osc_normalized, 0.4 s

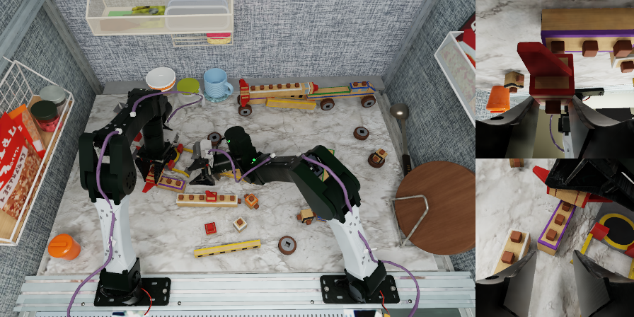R 322 161 76, -13 97 -20, 98 15 14, 43. L 312 280 84, -34 10 -94, -26 -96 -1, 32. Camera -117 3 859, 54 1 -84, -1 -100 -2

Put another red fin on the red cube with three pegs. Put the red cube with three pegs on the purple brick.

[0.000, 0.000, 0.000, 0.000, 0.000, 0.000, -0.02, 0.000, 0.001, 0.002, 0.000, 0.000, 0.000, 1.00]
